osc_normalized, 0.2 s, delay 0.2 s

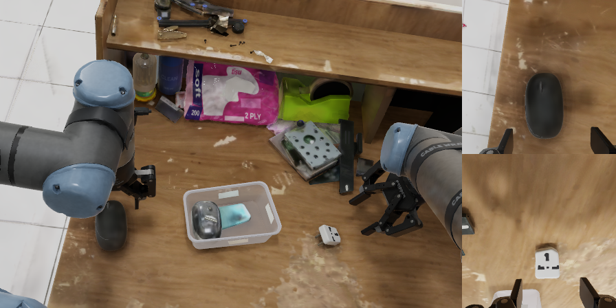R 510 -329 79, -18 55 -81, -96 -28 2, 60. L 467 115 92, 0 1 -100, 19 -98 -1, 78. Camera -3 -6 952, 57 -7 -82, 6 -99 13

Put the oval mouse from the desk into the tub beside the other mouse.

[0.000, 0.000, 0.000, 0.000, 0.000, 0.000, -0.36, 0.000, -0.001, -0.013, 0.000, 0.000, 0.000, -0.79]
